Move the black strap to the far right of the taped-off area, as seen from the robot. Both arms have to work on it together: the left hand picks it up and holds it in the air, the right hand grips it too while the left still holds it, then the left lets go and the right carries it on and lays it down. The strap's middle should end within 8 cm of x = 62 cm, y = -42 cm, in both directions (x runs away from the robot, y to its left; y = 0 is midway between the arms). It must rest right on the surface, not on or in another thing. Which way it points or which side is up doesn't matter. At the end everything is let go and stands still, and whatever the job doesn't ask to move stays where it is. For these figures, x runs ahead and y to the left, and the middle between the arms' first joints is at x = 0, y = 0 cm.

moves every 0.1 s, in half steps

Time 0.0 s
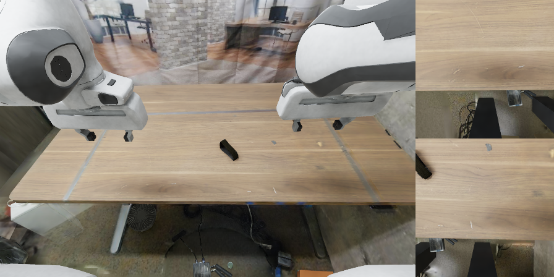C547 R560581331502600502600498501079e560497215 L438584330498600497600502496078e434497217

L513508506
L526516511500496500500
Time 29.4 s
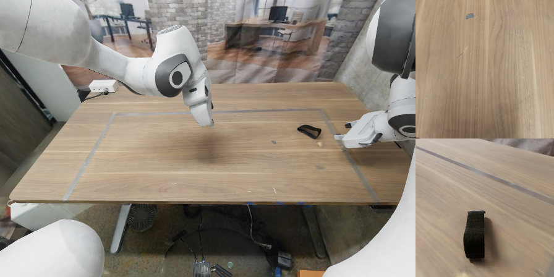C547 R622635383450565557575500566075e576518308 L499609379532595501500501400076e415509298

hold
hold
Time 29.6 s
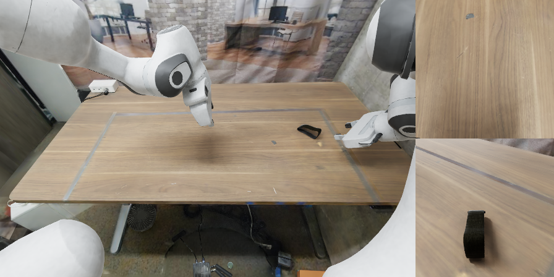C547 R622635383450565557575500566075e576518308 L499609379532595501500501400076e415509298

done
